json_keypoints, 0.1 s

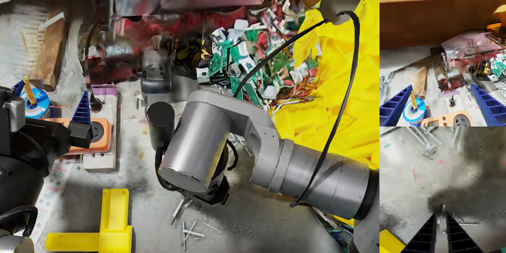R 319 -3 16, 1 0 -100, -42 -91 -1, 18. L 445 227 192, 96 -13 -26, -14 -99 -2, 103. Camera 148 -2 835, 35 1 -94, 3 -100 0
{"right": {"points": [317.9, -3.0, 135.6, 326.8, 14.8, 15.7, 310.8, -20.2, 15.5]}, "left": {"points": [329.8, 242.5, 222.7, 436.5, 166.1, 190.9, 453.3, 288.4, 193.2]}}

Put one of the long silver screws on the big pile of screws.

{"right": {"points": [314.8, -4.4, 145.4, 322.9, 12.8, 25.8, 314.3, -17.9, 25.1]}}
